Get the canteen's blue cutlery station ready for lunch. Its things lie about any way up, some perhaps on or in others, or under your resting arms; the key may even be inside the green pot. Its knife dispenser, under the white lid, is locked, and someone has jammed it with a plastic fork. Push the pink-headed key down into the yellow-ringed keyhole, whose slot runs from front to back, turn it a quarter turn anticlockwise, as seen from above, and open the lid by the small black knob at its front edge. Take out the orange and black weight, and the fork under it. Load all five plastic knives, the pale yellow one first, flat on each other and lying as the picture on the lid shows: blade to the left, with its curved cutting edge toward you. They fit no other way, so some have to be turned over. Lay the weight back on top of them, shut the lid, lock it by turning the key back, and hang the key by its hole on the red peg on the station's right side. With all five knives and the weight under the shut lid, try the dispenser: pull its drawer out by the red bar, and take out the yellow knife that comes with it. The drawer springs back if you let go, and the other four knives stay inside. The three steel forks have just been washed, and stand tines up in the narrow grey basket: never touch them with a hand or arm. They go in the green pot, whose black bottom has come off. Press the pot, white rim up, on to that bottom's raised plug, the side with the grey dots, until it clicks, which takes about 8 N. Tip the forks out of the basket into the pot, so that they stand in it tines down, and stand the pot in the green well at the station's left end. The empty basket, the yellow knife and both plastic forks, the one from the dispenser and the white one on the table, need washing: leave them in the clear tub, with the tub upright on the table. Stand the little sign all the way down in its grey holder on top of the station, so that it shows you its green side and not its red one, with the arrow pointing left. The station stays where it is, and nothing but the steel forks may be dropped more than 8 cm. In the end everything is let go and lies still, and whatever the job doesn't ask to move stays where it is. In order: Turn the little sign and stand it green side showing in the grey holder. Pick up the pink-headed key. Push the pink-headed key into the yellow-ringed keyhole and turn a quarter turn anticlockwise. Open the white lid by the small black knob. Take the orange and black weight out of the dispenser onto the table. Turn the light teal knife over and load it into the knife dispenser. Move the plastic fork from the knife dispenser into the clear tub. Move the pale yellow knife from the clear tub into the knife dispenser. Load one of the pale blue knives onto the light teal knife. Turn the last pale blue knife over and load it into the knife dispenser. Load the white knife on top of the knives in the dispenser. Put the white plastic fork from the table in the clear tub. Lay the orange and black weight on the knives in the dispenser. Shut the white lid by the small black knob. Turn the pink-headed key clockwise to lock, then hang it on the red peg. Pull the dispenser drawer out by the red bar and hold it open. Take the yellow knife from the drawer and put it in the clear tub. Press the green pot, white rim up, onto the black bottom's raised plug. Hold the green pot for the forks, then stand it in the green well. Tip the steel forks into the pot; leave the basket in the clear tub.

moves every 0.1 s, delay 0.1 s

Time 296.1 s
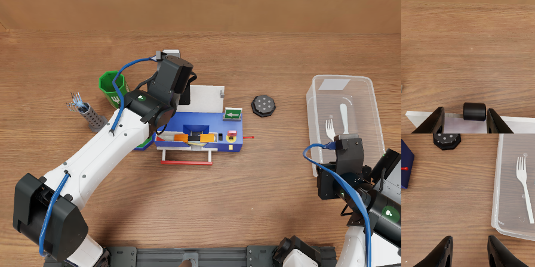C570 R571665289493583556599501511029 L480672349501570571600499500035

L504503503
L504502502
L504501502
L504501502
L504501502
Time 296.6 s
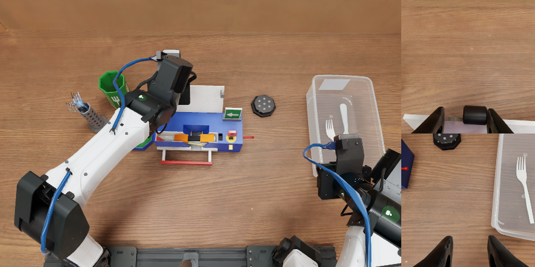C570 R571665289493583556599501511029 L480672349501571571600499499035

L504501502
L503501501
L502500501
L501498501
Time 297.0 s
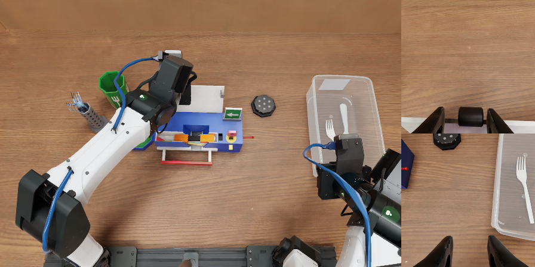C570 R571665289493583556599501511029 L481673350503571570600499497035

hold
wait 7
L500498500501499500495
L500498500501499500495
L500498500501499500494
